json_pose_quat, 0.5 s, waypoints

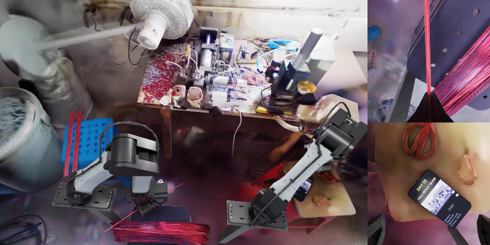R 290 -651 -122, -10 -35 -93, -99 -9 14, 98. L 35 120 -175, -2 4 -100, -78 -62 -1, 2. Camera -192 -46 838, 55 3 -83, 10 -99 3
{"right": {"position": [0.290, -0.651, -0.122], "rotation": [0.168, 0.733, -0.655, 0.081], "gripper": 0.098}, "left": {"position": [0.035, 0.120, -0.175], "rotation": [0.015, -0.900, 0.435, 0.019], "gripper": 0.002}}

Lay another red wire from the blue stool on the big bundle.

{"right": {"position": [0.301, -0.743, -0.220], "rotation": [0.280, 0.561, -0.756, 0.187]}, "left": {"position": [-0.053, 0.055, -0.195], "rotation": [0.005, -0.747, 0.665, 0.002], "gripper": 0.000}}
